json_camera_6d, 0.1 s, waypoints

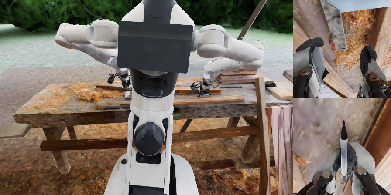R 441 -20 1394, -5 72 69, -24 -68 69, 7. L -134 -80 1307, 18 63 75, 20 -77 60, 46. Camera 730, 0 -85 -53
{"right": {"position": [0.441, -0.020, 1.394], "rotation": [-0.970, 0.132, -0.203, -0.237, -0.681, 0.692], "gripper": 0.007}, "left": {"position": [-0.134, -0.080, 1.307], "rotation": [-0.965, -0.040, 0.261, 0.195, -0.773, 0.604], "gripper": 0.046}}

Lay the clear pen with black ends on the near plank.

{"right": {"position": [0.441, -0.016, 1.394], "rotation": [-0.971, 0.127, -0.203, -0.234, -0.678, 0.697], "gripper": 0.000}, "left": {"position": [-0.133, -0.080, 1.307], "rotation": [-0.964, -0.042, 0.261, 0.197, -0.773, 0.604], "gripper": 0.046}}
